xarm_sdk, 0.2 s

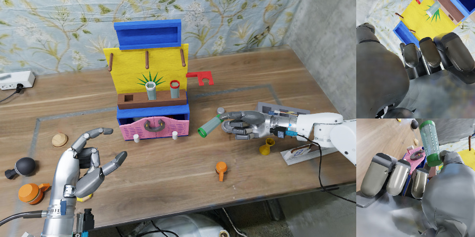R 480 -181 218, -3 99 17, -42 -16 89, 24, tips -52 -143 235, -51 -178 235, -22 -139 139, -2 -145 133, 13 -153 127. L 379 112 338, 37 -92 -9, 93 38 0, 56, tips -58 138 219, -59 207 220, -21 150 135, -3 156 125, 14 163 110. Camera 108 26 793, 57 -12 -82, -20 -98 0
right.set_servo_cartesian([479.6, -181.1, 217.9, 79.4, 25.0, 177.3])
right.set_gripper_position(217)
right.move_thumb(-51.6, -143.3, 234.5)
right.move_index(-51.2, -178.4, 235.4)
right.move_middle(-21.6, -139.5, 139.5)
right.move_ring(-1.9, -144.7, 133.5)
right.move_little(12.7, -153.3, 126.5)
left.set_servo_cartesian([378.6, 112.0, 337.7, 179.1, 85.0, 111.2])
left.set_gripper_position(505)
left.move_thumb(-58.1, 137.6, 219.3)
left.move_index(-59.2, 207.4, 220.1)
left.move_middle(-20.6, 150.5, 135.3)
left.move_ring(-2.9, 156.5, 125.5)
left.move_little(14.2, 163.4, 110.0)

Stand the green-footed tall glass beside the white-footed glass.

right.set_servo_cartesian([469.5, -152.1, 224.1, 71.3, 19.2, 173.3])
right.set_gripper_position(0)
left.set_servo_cartesian([376.8, 111.9, 325.2, 179.6, 86.5, 110.3])
left.set_gripper_position(528)
left.move_thumb(-58.0, 137.9, 219.3)
left.move_index(-59.1, 207.0, 220.1)
left.move_ring(-2.9, 156.4, 125.6)
